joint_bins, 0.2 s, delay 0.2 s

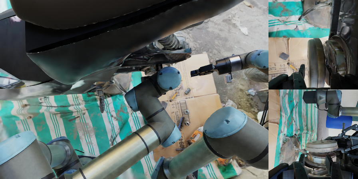R joints 59 -53 74 -47 -49 -76, 570 -246 337, -26 91 -31, -15 28 95, 46. L joints 39 -81 99 -118 -79 26, 509 -71 376, 26 0 -97, 94 25 25, 44. Camera 270 24 1219, 20 2 -98, 11 -99 0

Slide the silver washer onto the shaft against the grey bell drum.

128 128 128 128 128 128 134 127 126 125 134 128 127 128
